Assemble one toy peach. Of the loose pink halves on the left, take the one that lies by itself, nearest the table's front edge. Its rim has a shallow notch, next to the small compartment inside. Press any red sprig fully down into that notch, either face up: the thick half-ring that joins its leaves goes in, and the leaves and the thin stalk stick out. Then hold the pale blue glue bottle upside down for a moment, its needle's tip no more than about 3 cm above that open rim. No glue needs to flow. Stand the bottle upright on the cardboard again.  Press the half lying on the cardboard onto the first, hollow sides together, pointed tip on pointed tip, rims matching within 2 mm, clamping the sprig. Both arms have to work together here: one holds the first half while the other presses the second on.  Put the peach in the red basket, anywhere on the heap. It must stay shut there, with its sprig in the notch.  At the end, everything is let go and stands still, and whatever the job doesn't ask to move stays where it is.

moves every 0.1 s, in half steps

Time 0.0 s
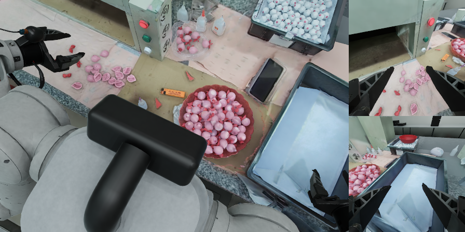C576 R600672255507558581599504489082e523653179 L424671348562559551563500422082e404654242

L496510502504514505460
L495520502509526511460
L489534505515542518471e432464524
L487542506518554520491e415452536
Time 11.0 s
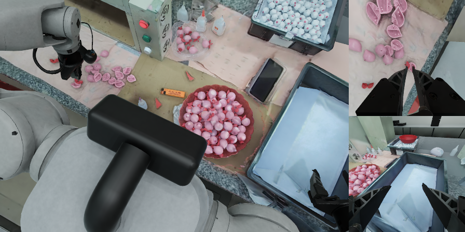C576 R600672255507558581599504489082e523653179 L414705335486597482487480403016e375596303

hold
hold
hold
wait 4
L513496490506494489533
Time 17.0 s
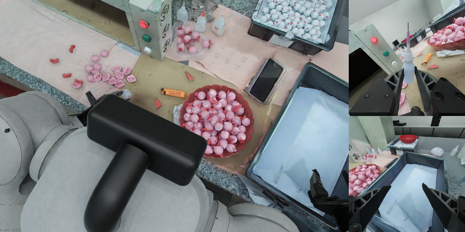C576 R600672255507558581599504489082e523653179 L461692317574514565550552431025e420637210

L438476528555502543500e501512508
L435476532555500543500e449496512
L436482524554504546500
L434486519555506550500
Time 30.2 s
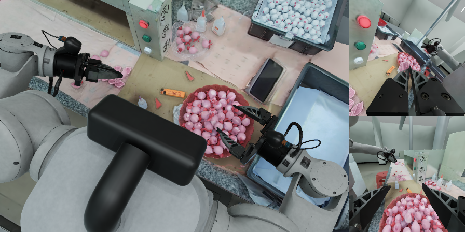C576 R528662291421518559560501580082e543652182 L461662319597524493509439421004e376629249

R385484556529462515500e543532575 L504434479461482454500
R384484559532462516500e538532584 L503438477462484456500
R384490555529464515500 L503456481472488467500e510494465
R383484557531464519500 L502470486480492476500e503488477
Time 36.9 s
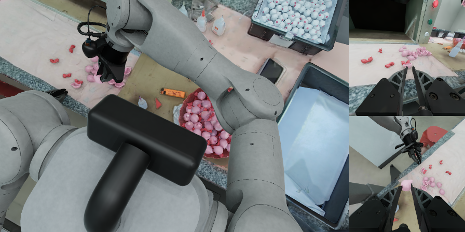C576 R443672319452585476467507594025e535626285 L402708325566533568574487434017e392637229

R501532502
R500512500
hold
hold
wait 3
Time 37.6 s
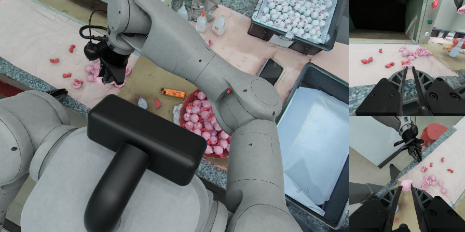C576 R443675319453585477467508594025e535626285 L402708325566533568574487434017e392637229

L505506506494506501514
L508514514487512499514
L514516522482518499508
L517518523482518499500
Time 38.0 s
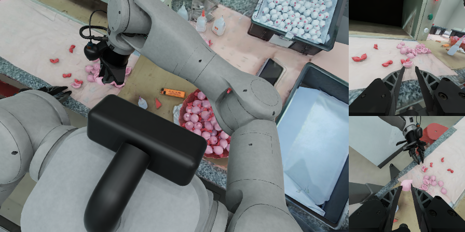C576 R443675319453585477467508594025e535626285 L404711327570538560569481431030e389637234

L522516525488512499500
L525518522496506500500
L520514515
L514508511
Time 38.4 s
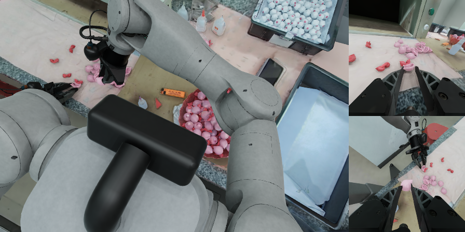C576 R443675319453585477467508594025e535626285 L408714331574541554565477428031e387639239

L507504506
L503500503
hold
hold
L500500500500500500494
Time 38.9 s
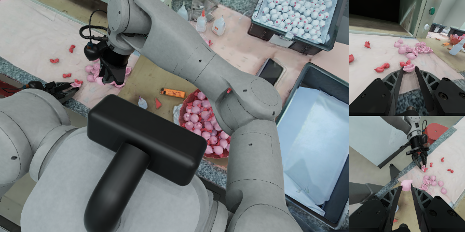C576 R443675319453585477467508594025e535626285 L409715331574541554565477428031e387639240

L500500500500500500494
L500500500500500500488
L500500500500500500488
L500500500500500500488
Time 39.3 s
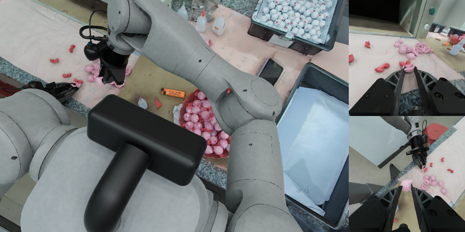C576 R443675319453585477467508594025e535626285 L409715332574541554565477428024e387639240

L500500500500500500494
L500500500500500500494
L500484500500500500494
L500470500500500500504
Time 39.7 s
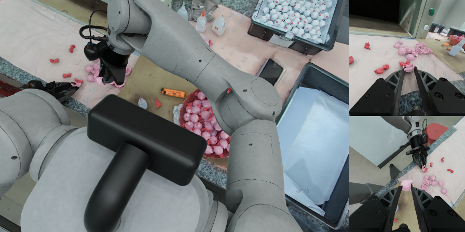C576 R443675319453585477467508594025e535626285 L409714332574541554565477428024e387639239

L512448492504510498500
L528432485505520498500
L544438480509532496500
L551452477513540494500
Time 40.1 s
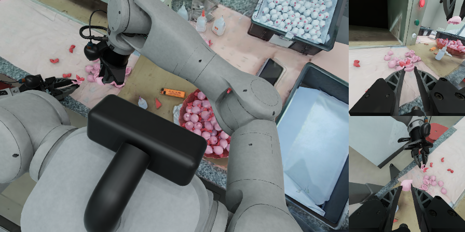C576 R443675319453585477467508594025e535626285 L416701329583536542551480416024e384634238

L555460475513540494500
L556458479515540495500
L558456478515542493500e470478540
L559458480515542493500e463472550
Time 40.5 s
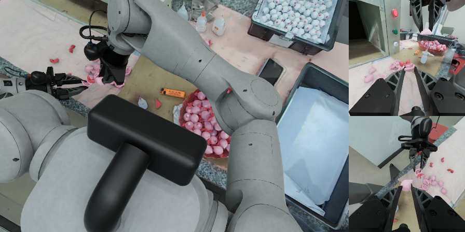C576 R443675319453585477467508594025e535626285 L428692324594529520524489404024e380632244

L563464469510538498500
L568468465507530497500
L554480469504516498500
L540490477e481468502
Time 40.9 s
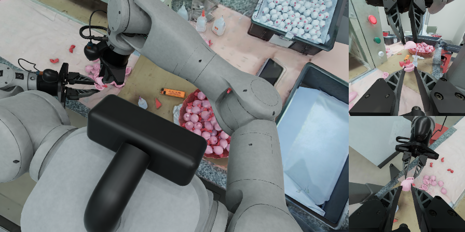C576 R443675319453585477467508594025e535626285 L440687319596527506508494401024e377629248

L519496485e483470506
L504502485
L498500496
hold
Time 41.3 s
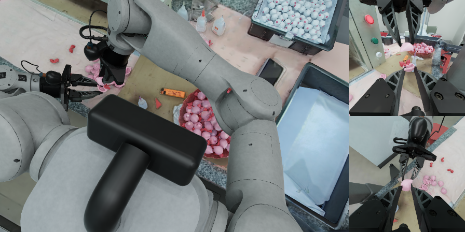C576 R443675319453585477467508594025e535626285 L441687318596527505507493401024e375626248

hold
R497508499501500502500
R495518498502500504500
R497526497502500504500
R496528495502500504500e511498500
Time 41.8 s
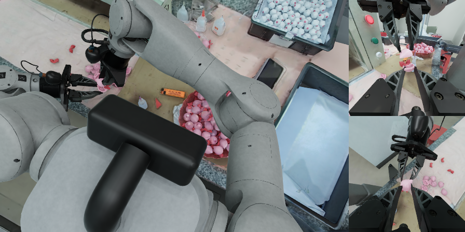C576 R442678319451584478467506594025e535628284 L441687318596527505507493401024e375626248

R494526496e511490504
R499526498
R497518499
R496512500
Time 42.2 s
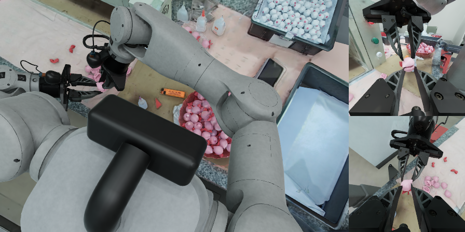C576 R441683318450584477467506594025e536628284 L441687318596527506508493401024e375626248

R497510503
R498512501e504490505
R498516501e504490505
R499516503 L504496500
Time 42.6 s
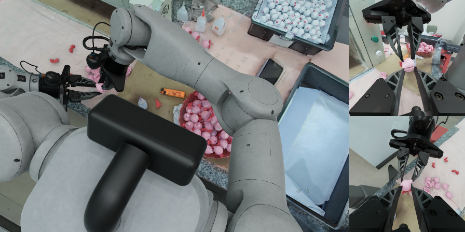C576 R440685318450583477467506594025e536627284 L440687318596528506508492401024e375626248

R499518503 L506494499
R497516503 L506496499
R497514503 L506494499
R499512503 L506492499
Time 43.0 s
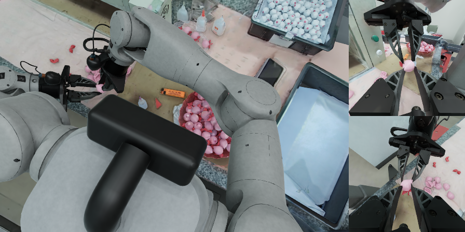C576 R440686318450583477466506594025e535627284 L440688318596529506508492401024e375626248

R502504504 L508490499
R504496505 L508490499
R504494505 L509490500
R504492505 L508492499
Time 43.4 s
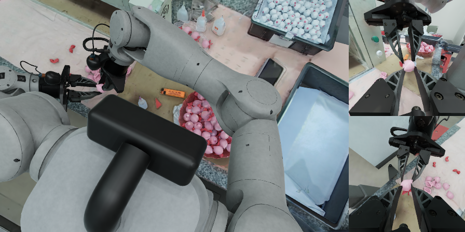C576 R440685318450584477467506594025e536627284 L440687318596528506508492401024e375626248

R502496505e507486506 L506494499
R502498505e507488506 L506496499
R501498506 L504496500
R500498504 L504498498
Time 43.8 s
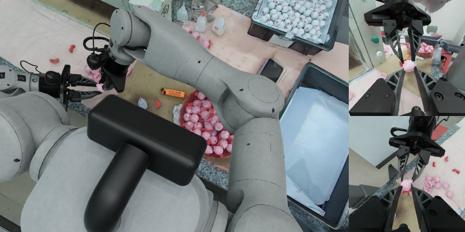C576 R440685318450584477467506594025e536625285 L441687318596528506508493401024e375626248

R500500504 L504498498
R500500504 L504498498
R500500504 L504498498
R500500504 L504498498
R501498502 L504498498
R504498500 L504498498
L504498498
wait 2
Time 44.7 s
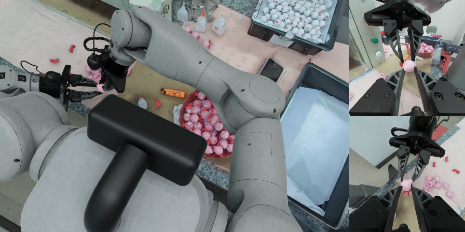C576 R441685317450584477467506594025e537625285 L441687318596527505508493401024e375626248

hold
L502498499500500500521
L502500499500500500521
L498502501500500500513
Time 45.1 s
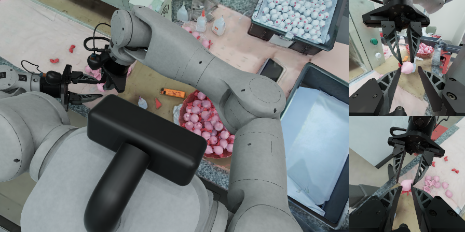C576 R441685318450584478467505594025e537625285 L442686317596527505507493400044e375626248

L496504502
L496504502
L496504502
L496502502
L481498502
L465496500
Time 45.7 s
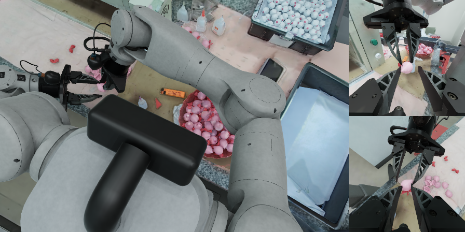C576 R441685318450584478467505594025e537625285 L440685317596526504506493400044e374625248

R499476498 L445490501
R499454498 L434484499e476452515
R535438495509490496500 L436474500e471440518
R574436489517478490500 L440472494
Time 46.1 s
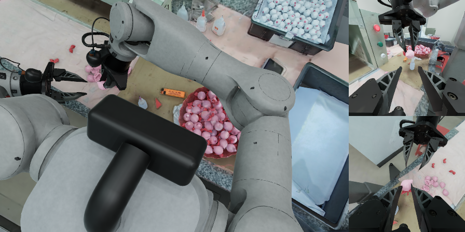C576 R443677317452585478465505593025e540622286 L431681317597525505507494400044e371619250

R606462487526470484500 L456476496
R619486481529464482500 L470484501
R630502476530464480500e594436475 L483492501e491474509
R628502477530464480500e593430467 L490500502e491476513
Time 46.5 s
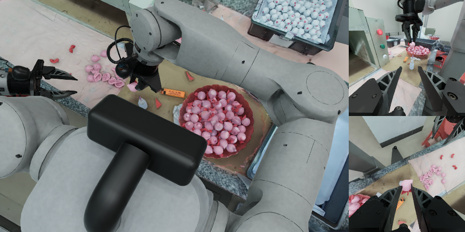C576 R467673314467593486444492582025e558610283 L425676317597526505507494400044e370614250

R630502476530464480500 L495506498
R628502477528464481500 L496506500
R626500474528464481500 L496504500
R626500474528464481500 L496504502
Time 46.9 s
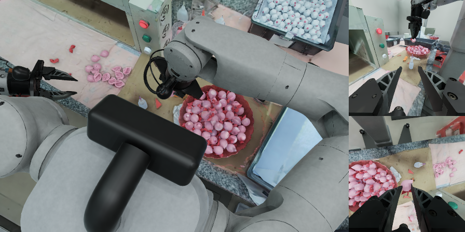C576 R498673309485599503421486559025e577599270 L425676316596526504506493400044e369612251

R626506472527466481500e574456412 L495504502
R624512473525466482500e569466401 L495504502
R602532469517476488500 L496502502e497490508
R577550467508488494500 L496502502e495490509
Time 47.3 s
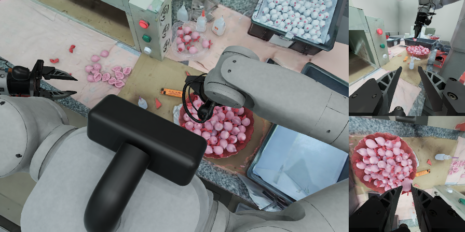C576 R521677305493598518409487540025e590594252 L425676317596526505507493400044e369612251

R549548471501494497500 L496504500
R525538478 L496504500
R508520488 L496504502
R501510493 L496504502
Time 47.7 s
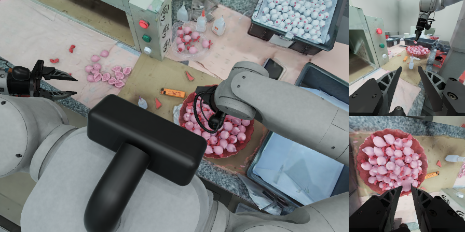C576 R526683302494598518409487539025e592596246 L425676316596526504506493400044e368611252

R497504497 L496504502
R498504496 L495504502
R498502496 L495504502
L496502502
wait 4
R495506489500512500500
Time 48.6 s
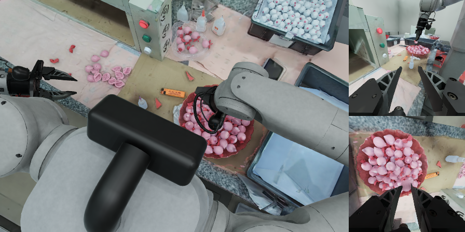C576 R526683302494598518409487540025e592597246 L425677317596527505507493400044e368611252

R493508479500524500500
R487510462500538500500
R485512452500548500500
R482516447498548501500
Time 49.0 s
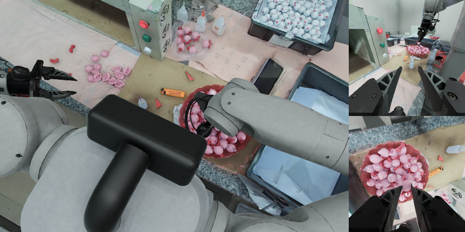C576 R525685296499598520423487562025e592599246 L424677317596527505507493401044e368611252

R481516447498548501500
R482530455498540501500
R483544462498532501500
R489546476498518501500
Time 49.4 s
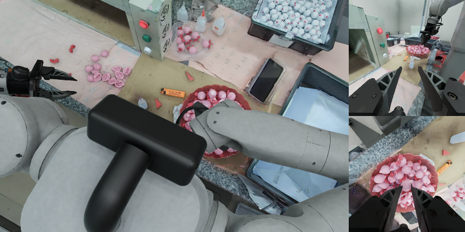C576 R522690287505598519446487583025e591605248 L424677317596527505507493401044e368611252

R493538490
R500522500
R500508500
hold
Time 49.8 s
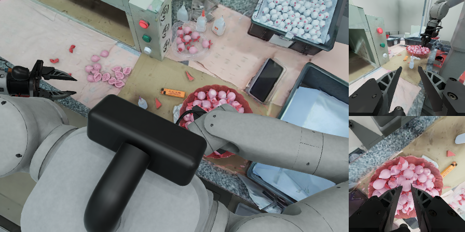C576 R521695286505598518448487584025e590608248 L424677317596527505507493401044e368611252

hold
R499502503
R499504503
R501506502
R501506502
R500506500
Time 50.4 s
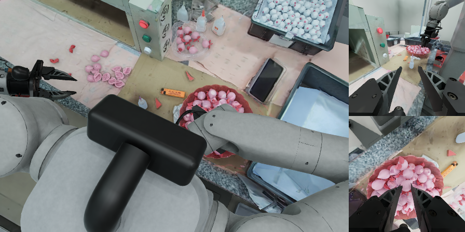C576 R521696286505598518448487584025e590609249 L424677317596527505507493401044e368611252

R500506500
R500506500
R500506500
hold
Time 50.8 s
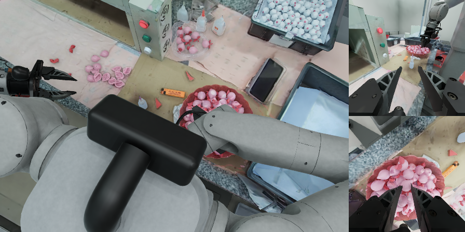C576 R522697286505598518448487584025e590609249 L424677317596527505507493401044e368611252

hold
hold
hold
R500500500500500500514
R500500500500500500512
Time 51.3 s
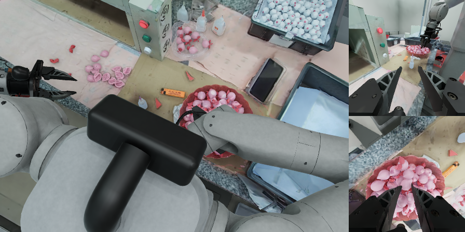C576 R521697286505598518448487584032e590609249 L424677317596527505507493401044e368611252

R500500500500500500508
hold
hold
hold
R499486498
